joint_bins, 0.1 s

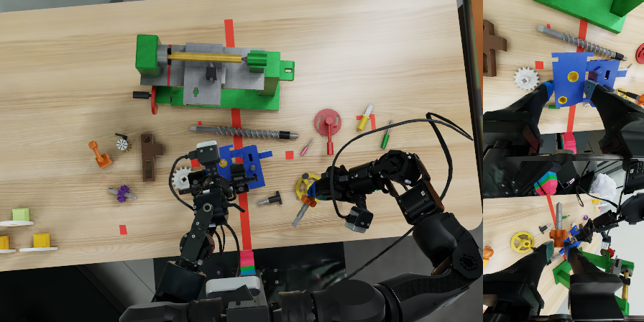R joints 28 63 -54 81 -57 0 72, 203 -150 164, -15 76 -63, 21 65 73, 15. L joints 0 -1 27 92 -10 31 61, 274 35 75, 42 -11 -90, 8 -98 16, 51. Camera 175 0 1470, 8 -1 -100, -9 -100 0

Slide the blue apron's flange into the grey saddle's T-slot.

128 128 128 128 128 128 128 0 133 123 125 138 120 119 122 29
